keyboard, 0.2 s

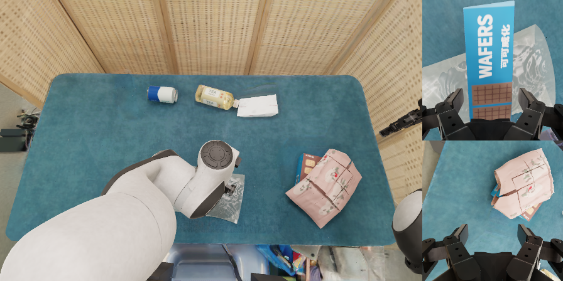R 567 658 293, -35 93 -16, -85 -38 -37, 70. L 10 783 146, -1 100 -1, 86 0 -51, 76. Camera 871, 0 93 37, 100 0 0

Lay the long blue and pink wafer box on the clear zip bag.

R> x1 L> a1 r24 z6
